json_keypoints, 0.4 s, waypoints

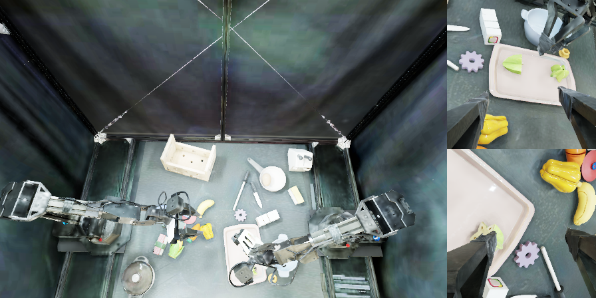R -63 -69 132, 20 49 -85, 58 64 50, 58. L -7 77 201, -2 -90 -44, -93 -15 34, 58. Camera -171 6 1130, 44 -1 -90, 2 -100 2
{"right": {"points": [-86.7, -128.0, 233.8, -85.9, -94.6, 112.0, -40.4, -44.3, 151.4]}, "left": {"points": [-4.5, 184.3, 254.5, -43.1, 71.0, 214.6, 29.7, 82.7, 187.9]}}

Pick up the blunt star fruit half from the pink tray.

{"right": {"points": [-131.4, -145.1, 246.6, -131.7, -136.3, 120.6, -112.1, -66.2, 149.9]}, "left": {"points": [-2.7, 150.3, 340.5, -41.1, 53.4, 269.4, 37.3, 54.1, 269.2]}}
